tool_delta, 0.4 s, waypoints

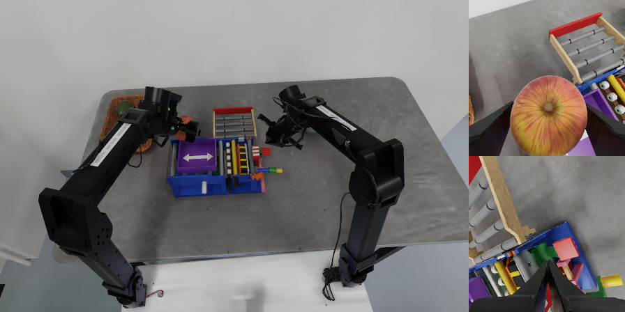R 100 725 556, -43 87 23, 78 49 -39, 0. L -169 647 553, 23 77 59, 93 -1 -36, 71. Camera 865, -1 82 57, 100 1 0

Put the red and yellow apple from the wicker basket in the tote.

R500500500 L487533483495506506459
